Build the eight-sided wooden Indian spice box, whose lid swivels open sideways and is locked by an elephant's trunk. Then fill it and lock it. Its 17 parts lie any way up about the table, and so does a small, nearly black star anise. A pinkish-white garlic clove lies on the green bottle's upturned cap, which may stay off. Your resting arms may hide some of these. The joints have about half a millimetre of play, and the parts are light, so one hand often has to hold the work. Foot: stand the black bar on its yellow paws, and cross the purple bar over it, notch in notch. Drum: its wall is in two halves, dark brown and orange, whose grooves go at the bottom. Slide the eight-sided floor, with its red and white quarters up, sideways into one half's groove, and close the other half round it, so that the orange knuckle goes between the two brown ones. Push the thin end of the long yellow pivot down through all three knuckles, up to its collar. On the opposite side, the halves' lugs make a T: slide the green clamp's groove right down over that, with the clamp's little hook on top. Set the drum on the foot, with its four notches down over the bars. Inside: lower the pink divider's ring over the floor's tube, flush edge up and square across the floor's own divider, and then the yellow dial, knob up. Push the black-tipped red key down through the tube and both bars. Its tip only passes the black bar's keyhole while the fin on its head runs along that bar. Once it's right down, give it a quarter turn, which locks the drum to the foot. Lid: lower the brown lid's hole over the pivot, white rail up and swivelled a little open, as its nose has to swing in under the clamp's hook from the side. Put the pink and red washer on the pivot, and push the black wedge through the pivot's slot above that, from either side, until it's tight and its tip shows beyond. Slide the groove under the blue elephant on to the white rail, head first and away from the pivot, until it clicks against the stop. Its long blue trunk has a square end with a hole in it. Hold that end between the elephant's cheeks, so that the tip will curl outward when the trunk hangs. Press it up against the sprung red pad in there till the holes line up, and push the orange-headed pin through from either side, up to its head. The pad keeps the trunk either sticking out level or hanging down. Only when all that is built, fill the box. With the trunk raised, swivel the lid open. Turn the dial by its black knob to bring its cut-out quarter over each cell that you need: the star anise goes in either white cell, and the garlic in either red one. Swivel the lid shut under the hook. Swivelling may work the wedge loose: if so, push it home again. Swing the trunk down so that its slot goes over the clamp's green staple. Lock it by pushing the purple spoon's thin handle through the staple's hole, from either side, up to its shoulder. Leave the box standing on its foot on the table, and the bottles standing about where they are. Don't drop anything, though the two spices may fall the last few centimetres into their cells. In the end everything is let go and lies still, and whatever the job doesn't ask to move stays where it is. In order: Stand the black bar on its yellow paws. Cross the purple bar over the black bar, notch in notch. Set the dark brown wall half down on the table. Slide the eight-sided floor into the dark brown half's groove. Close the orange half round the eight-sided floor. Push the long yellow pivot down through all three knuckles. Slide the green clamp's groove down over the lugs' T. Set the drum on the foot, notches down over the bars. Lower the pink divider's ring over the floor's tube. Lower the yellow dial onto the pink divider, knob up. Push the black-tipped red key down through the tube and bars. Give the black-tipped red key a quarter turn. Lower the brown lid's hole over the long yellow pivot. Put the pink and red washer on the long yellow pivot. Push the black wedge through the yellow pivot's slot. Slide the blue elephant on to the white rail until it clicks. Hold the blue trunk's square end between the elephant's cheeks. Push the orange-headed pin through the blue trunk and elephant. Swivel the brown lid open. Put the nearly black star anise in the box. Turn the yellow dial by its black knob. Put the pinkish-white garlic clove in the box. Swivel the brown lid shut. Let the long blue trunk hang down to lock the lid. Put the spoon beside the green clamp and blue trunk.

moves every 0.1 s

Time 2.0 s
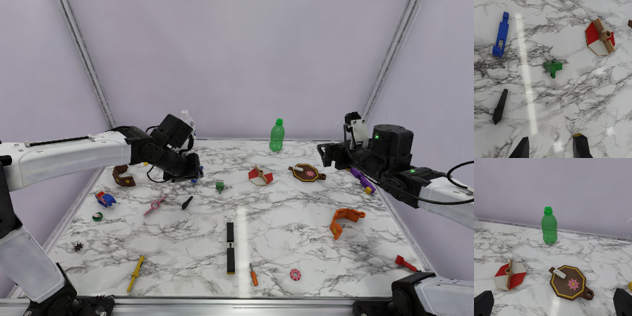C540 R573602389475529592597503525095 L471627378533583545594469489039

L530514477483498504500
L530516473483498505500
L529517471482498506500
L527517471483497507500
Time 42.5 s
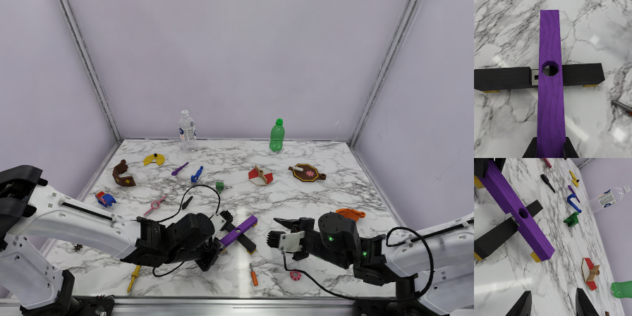C540 R528642344430537561516425564033 L490655336552571547568499426022

L496501507504495500490
L496501506503496500490
L498500504
L499499502
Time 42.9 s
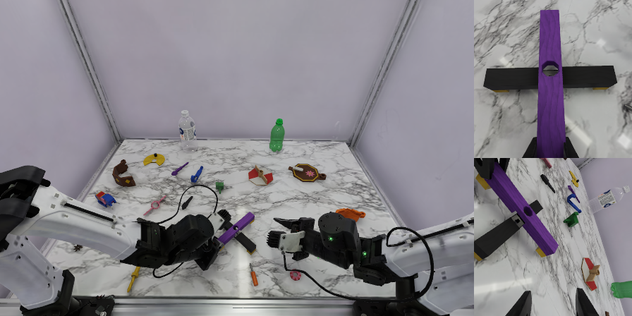C540 R528642344430537561516425564033 L489655338550570551570501429022

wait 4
L501500500
hold
L501501500
L501502499
L501502499
L501503499
L501503500
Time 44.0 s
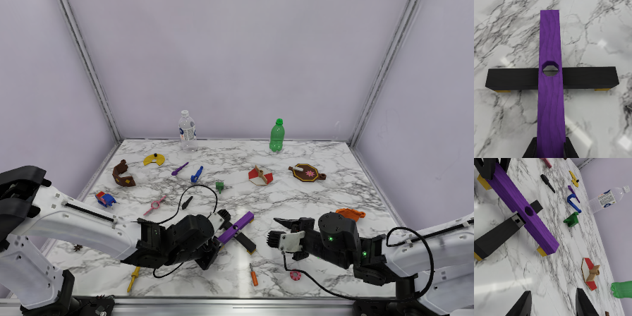C540 R528642344430537561516425564033 L489655338550570551571501429022

L501503500
L501503500
L501502499
L501502499
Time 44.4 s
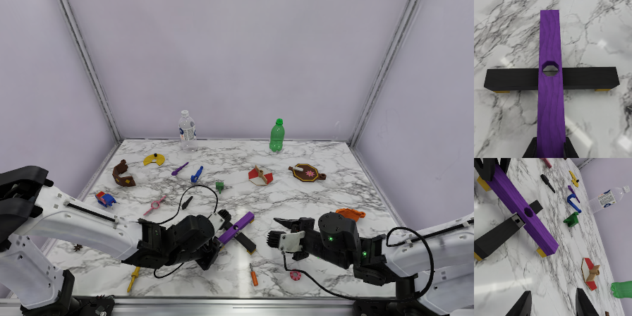C540 R528642344430537561516425564033 L489656339550570551571501429022

hold
hold
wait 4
L500502499
L500503500
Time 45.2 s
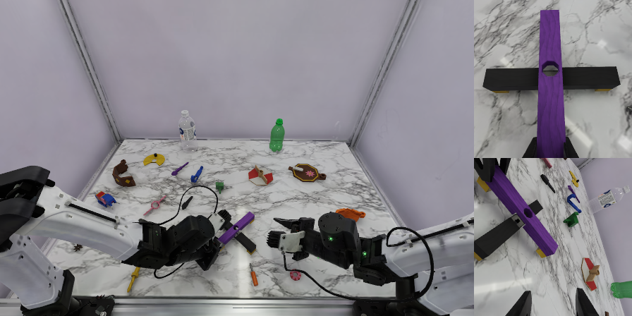C540 R528642344430537561516425564033 L489656339550570551571501429022

L500504500
L500505500
L501504499
L501504499
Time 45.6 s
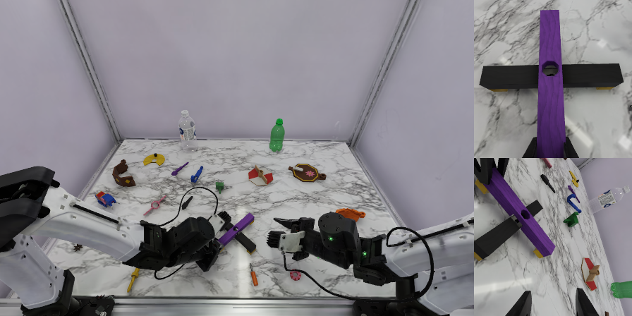C540 R528642344430537561516425564033 L489658339550570551571501429022

L501503499
hold
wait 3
L500503499
L500506499
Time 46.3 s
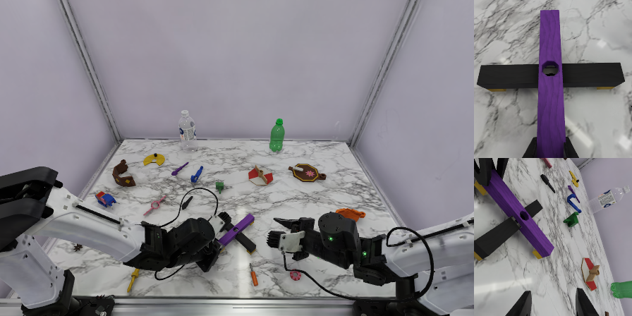C540 R528642344430537561516425564033 L489659338550570551571501429022

L500509500
L500507500
L500505500
L501503500
